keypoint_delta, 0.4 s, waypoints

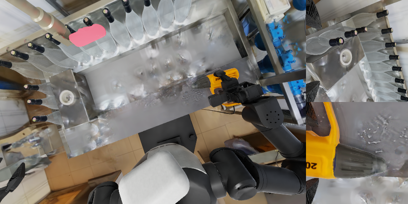R 283 803 114, -14 94 31, -38 -34 86, 92. L -615 515 -226, 13 58 81, 98 2 -18, 92. Camera 921, -9 100 1, 100 9 0

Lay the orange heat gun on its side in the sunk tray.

R499504502500500502500499501
